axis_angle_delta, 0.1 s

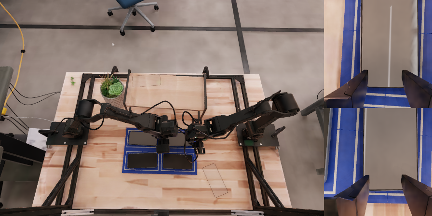R -31 -147 37, 3 38 -92, 100 3 5, 36. L -21 -22 36, 4 -36 -93, -100 -3 -3, 37. Camera -308 11 1028, 42 -1 -91, 0 -100 1

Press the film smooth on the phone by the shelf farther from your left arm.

right position: -1.2 -4.0 0.2; rotation: -0.63 -0.77 -0.08 6.5; gripper: 0.0
left position: 1.0 0.2 -0.1; rotation: 0.74 -0.66 0.12 4.6; gripper: 0.0
